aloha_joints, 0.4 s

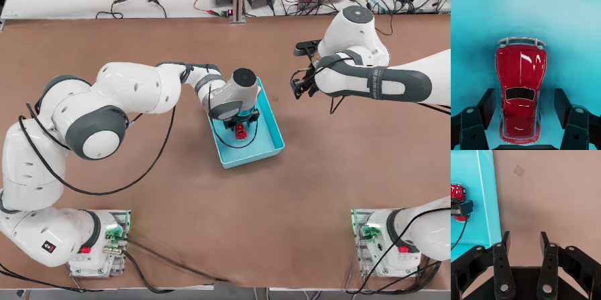R joints 25 2 6 -129 7 134 14, 444 -226 198, -3 10 -99, 25 -96 -11, 46. L joints -33 43 -21 -99 20 138 -80, 407 -5 19, 0 0 -100, 27 -96 0, 64. Camera -49 35 1036, 33 2 -94, 0 -100 -2
[-0.582, 0.743, -0.360, -1.720, 0.356, 2.402, -1.402, 0.73, 0.440, 0.043, 0.113, -2.249, 0.121, 2.332, 0.241, 0.52]

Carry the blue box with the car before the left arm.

[-0.517, 0.591, -0.411, -1.820, 0.305, 2.375, -1.364, 0.52, 0.440, 0.043, 0.113, -2.250, 0.121, 2.332, 0.243, 0.51]
